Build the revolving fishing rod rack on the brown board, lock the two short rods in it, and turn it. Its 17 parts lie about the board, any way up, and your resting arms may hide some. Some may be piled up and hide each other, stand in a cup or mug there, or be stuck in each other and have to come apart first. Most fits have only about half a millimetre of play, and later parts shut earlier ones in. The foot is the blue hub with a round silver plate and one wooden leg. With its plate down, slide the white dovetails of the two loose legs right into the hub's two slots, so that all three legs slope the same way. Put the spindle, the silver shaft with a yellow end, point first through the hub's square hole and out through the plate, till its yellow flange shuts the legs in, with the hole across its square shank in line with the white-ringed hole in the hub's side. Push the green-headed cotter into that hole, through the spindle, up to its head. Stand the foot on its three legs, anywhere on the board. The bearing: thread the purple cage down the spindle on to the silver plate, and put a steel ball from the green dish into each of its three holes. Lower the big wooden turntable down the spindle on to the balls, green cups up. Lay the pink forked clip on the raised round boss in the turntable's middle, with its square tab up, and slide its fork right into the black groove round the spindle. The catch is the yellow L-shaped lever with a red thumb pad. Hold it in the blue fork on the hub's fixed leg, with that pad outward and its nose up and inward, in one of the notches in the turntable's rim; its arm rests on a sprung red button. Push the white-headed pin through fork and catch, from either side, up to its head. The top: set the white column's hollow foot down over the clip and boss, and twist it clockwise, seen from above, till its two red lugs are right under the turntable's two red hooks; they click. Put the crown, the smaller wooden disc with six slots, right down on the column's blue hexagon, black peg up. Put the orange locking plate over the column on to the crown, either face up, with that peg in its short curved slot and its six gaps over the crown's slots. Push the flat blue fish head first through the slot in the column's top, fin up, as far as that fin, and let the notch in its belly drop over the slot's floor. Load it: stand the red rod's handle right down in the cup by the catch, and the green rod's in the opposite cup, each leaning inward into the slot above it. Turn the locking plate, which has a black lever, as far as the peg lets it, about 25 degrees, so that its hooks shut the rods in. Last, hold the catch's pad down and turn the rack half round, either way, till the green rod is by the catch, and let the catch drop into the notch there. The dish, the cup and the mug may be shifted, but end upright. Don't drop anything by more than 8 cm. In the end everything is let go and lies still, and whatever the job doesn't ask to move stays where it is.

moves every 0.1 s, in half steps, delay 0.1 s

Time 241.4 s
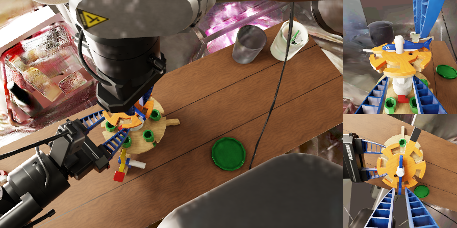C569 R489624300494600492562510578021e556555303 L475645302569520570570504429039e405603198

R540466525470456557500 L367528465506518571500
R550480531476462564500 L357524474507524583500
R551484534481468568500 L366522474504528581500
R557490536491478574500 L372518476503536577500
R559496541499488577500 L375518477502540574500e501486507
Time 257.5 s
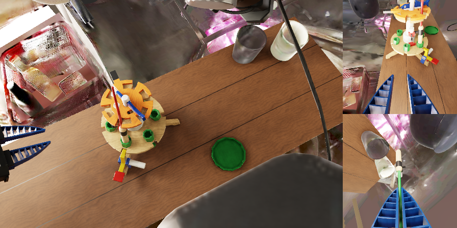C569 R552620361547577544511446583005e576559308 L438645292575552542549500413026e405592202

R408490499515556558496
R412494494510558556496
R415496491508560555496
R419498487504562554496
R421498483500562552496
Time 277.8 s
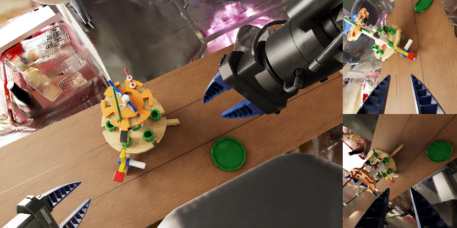C569 R522625300453588496580540455040e620567290 L458651266546555570537559429039e416565172

hold
hold
hold
hold
hold
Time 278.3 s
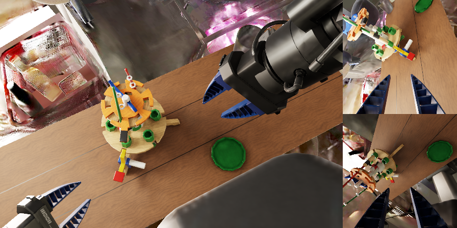C569 R522625300453588496580540455040e620567290 L458651266546555570537559429039e416565172

done
